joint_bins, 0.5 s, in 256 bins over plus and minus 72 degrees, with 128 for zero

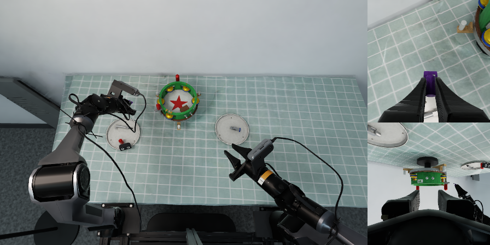R joints 39 57 -12 2 -18 -2, 223 -109 169, 69 59 -40, -65 76 0, 29. L joints 6 99 -63 -33 33 58, 422 287 123, 51 -19 -84, -44 -89 -6, 11. Camera 36 50 851, 39 1 -92, 2 -100 0

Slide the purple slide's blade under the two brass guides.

128 128 128 128 128 128 77 109 107 152 149 105 96 0
